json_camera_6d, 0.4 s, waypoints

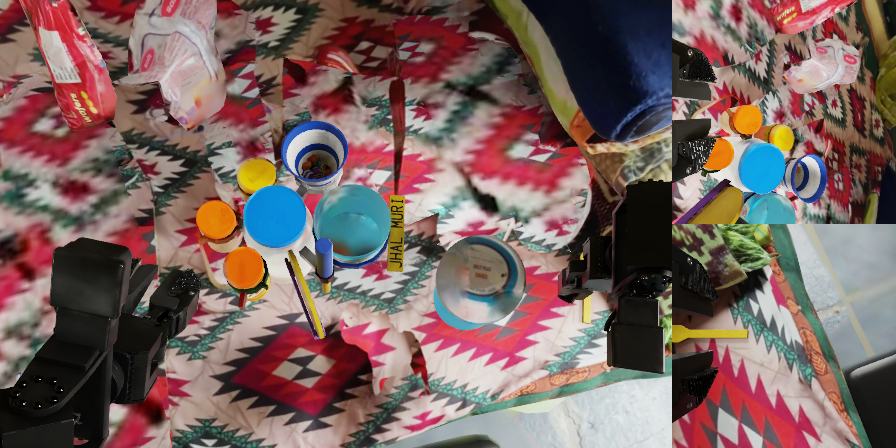R 351 98 816, 18 37 91, -97 -8 22, 31. L -182 54 630, 7 -40 91, 98 22 2, 17. Camera 865, 0 -35 -94
{"right": {"position": [0.351, 0.098, 0.816], "rotation": [-0.158, 0.924, -0.347, -0.972, -0.083, 0.221], "gripper": 0.031}, "left": {"position": [-0.182, 0.054, 0.630], "rotation": [0.209, -0.888, -0.409, 0.976, 0.219, 0.023], "gripper": 0.017}}

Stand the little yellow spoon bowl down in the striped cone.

{"right": {"position": [0.351, 0.100, 0.816], "rotation": [-0.157, 0.924, -0.348, -0.972, -0.083, 0.220], "gripper": 0.032}, "left": {"position": [-0.197, 0.060, 0.637], "rotation": [0.205, -0.889, -0.410, 0.977, 0.214, 0.025], "gripper": 0.017}}
